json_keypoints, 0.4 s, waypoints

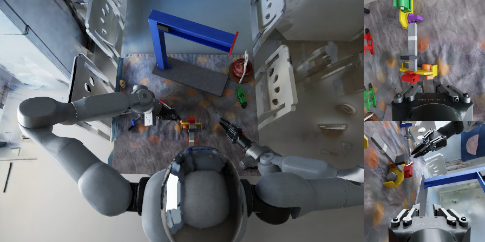R 347 -143 134, 74 61 -27, 34 0 94, 28. L 370 64 87, 3 -48 -87, -2 87 -48, 21. Camera -8 28 1217, 31 1 -95, 2 -100 -1
{"right": {"points": [257.8, -216.9, 166.0, 338.6, -143.1, 111.2, 355.1, -143.3, 156.5]}, "left": {"points": [367.0, 122.2, 191.8, 369.9, 82.1, 76.9, 370.5, 46.1, 96.8]}}

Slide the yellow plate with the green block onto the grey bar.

{"right": {"points": [257.8, -216.8, 165.8, 338.5, -143.1, 110.4, 355.3, -143.3, 156.6]}, "left": {"points": [337.9, 47.5, 217.0, 292.0, 49.0, 101.4, 296.0, -14.3, 117.5]}}
